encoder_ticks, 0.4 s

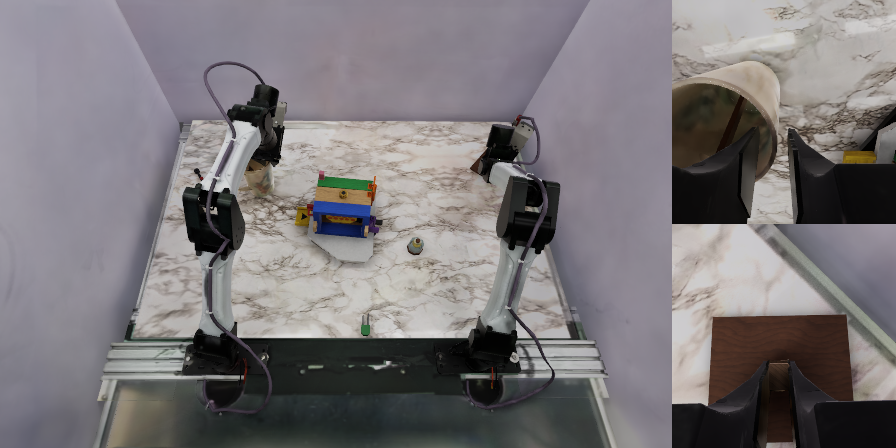R joints -10 134 95 5 27 17, 583 -479 36, 65 -57 -50, -66 -75 0, 14. L joints -11 129 128 -62 -5 -2, 507 222 135, 46 0 -89, -12 -99 -7, 23. Camera -162 46 951, 50 -1 -87, -1 -100 1
1929,3572,3128,2108,2350,2237,14,1923,3520,3504,1348,1993,2026,23

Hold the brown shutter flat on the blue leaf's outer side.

1929,3545,3153,2057,2351,2237,0,1924,3540,3590,1287,1996,2024,24
